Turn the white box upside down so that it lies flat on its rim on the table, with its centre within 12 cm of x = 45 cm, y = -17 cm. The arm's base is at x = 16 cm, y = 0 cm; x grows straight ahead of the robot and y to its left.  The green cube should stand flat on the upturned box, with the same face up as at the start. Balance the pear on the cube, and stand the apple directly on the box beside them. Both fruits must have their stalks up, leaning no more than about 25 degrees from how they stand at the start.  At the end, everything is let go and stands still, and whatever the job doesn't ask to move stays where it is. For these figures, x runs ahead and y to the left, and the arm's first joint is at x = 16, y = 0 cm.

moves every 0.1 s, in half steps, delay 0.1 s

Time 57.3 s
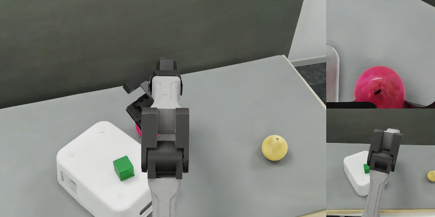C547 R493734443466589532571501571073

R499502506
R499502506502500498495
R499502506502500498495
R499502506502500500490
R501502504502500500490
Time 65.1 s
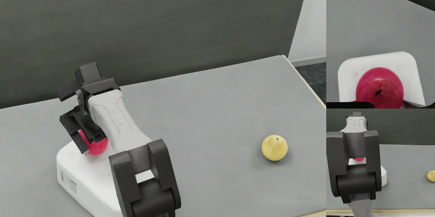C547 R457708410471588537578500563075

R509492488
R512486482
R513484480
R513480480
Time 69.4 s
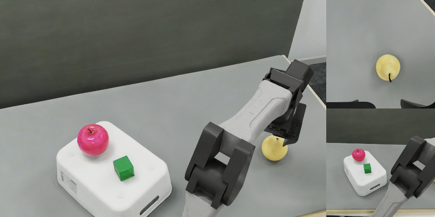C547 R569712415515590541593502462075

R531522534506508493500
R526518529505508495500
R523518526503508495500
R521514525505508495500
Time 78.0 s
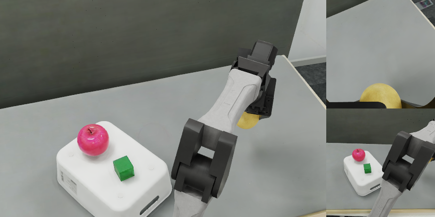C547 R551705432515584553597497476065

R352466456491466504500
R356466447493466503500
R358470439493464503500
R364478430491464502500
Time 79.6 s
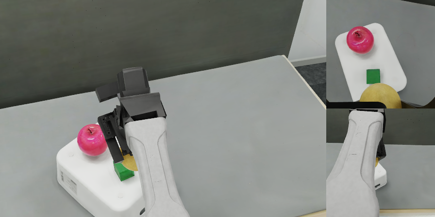C547 R482688387479585548590498543065

R489526485488490497500
R490522490490492498500
R494520492490494498500
R495520493490494498500
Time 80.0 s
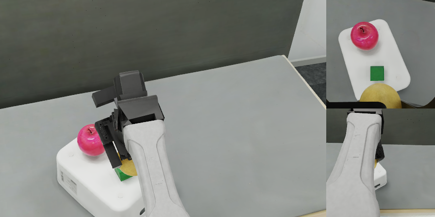C547 R480689385478586546589498545065

R497520493490494498500
R497518493490494498500
R497518495492494498500
R497514497494496501500
R496512499494498501500
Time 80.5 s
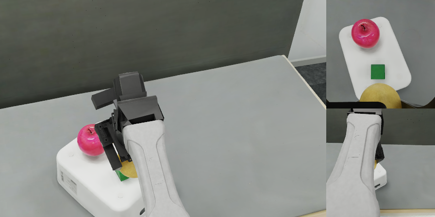C547 R480690384478587544588499547065

R498508502
R497506503
hold
hold
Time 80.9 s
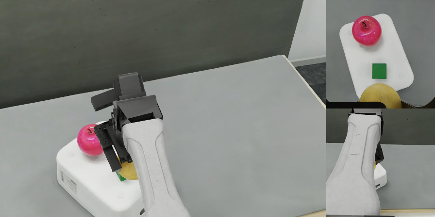C547 R480692384478588541588500548065

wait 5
R496498509
R492498519
R481498537
R473494555
R468490567510502502500
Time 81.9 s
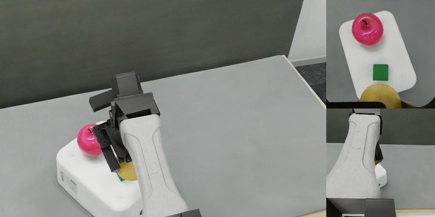C547 R478694385478590537587501549065

R469488573514504503500
R476492562516506504500
R482494551516506504500
R491496539516506504500
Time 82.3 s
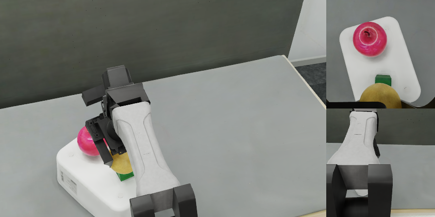C547 R474697391477591535586502551065

R495502532514508503500
R498510526510508500500
R499516520508506500500
R502514519508506500500
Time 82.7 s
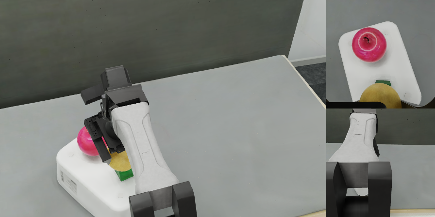C547 R473698393476590537586502551065

R502512519508506500500
R502504519510506500500
R502500519510506500500
R502496519510506500500
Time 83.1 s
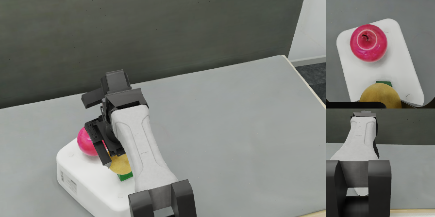C547 R473701393476590536586502551065

R502498517510506500500
R502496517510506500500
R503496515508506500500
R503496515508506500500
R503496515508506500500
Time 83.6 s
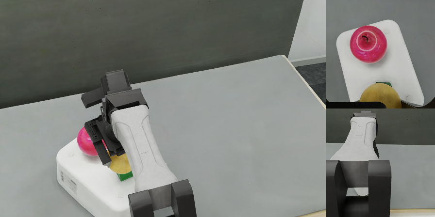C547 R473701394476590537586502551065

R503498513508506500500
R504498509506504499500
R505498507
R503498505
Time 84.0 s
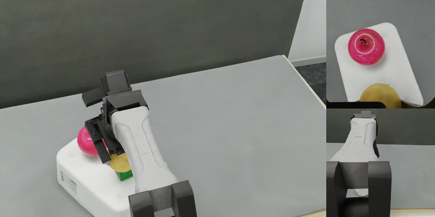C547 R473701395476589540587501549065

R504498501
hold
hold
hold
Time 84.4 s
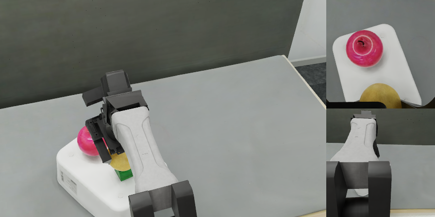C547 R473701396477588541587500548065

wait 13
R500500498
R500502500
hold
hold
R500502500500500500514
R500502500500500500510
R500502500500500500508
hold
hold
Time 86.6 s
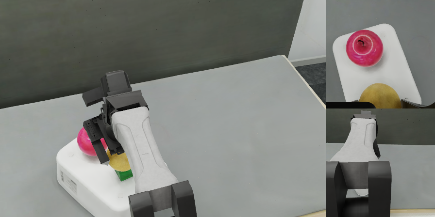C547 R473701396477588541587500548075

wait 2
R502492500
R502482502504500501500
R502460498508500502500
R505438497512500503500
R509414488514500503500
R515400481516500504500
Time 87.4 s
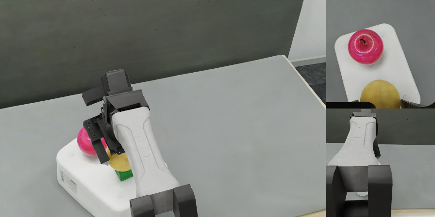C547 R473697395477588542587500548075

R522398466512500503500
R527404453
R532424440497498497500
R536442430491498496500
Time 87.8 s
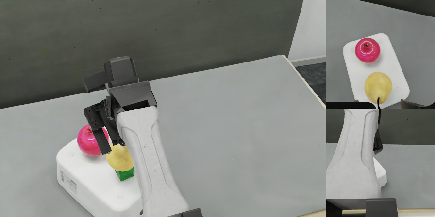C547 R476682391476583550588497547075

R538468423487496495500
R539484421484496496500
R529498435484496496500
R519506451486494499500
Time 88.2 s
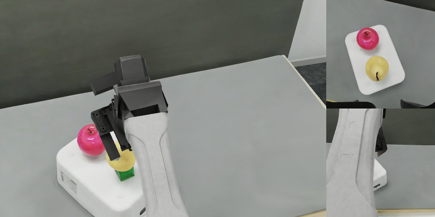C547 R482676381478586547589497546075

R509508471490494500500
R504508482492496500500
R502508490494496499500
R501506494
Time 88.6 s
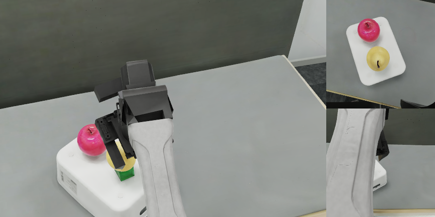C547 R484677376478587543588499547075

R501504496
R500504498
R498502498
hold
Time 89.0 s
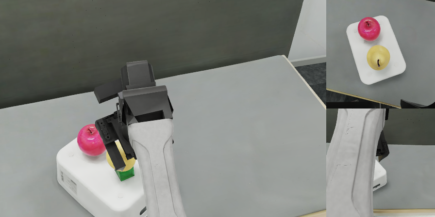C547 R485677376478588543588499548075

hold
hold
hold
hold
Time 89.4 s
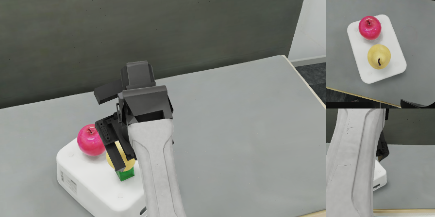C547 R485677375478588542588499548075

hold
hold
hold
hold
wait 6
